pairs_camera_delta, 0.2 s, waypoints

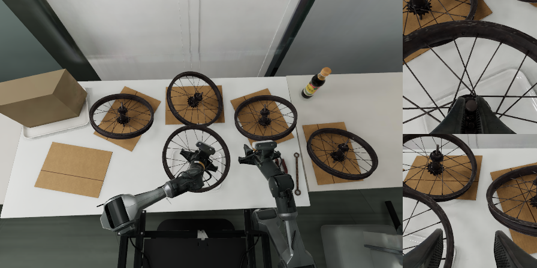R 201 51 925, -24 -49 83, 97 -11 22, 45. L -2 83 1006, 10 -33 94, 88 47 7, 9. Camera 1193, 1 -35 -94

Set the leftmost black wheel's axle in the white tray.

R: position x=+0 y=+0 z=+0 rotation rx=+0.0 ry=+0.0 rz=+0.1 grip=-1 | L: position x=+32 y=+0 z=-2 rotation rx=+6.3 ry=-3.3 rz=+7.9 grip=-9
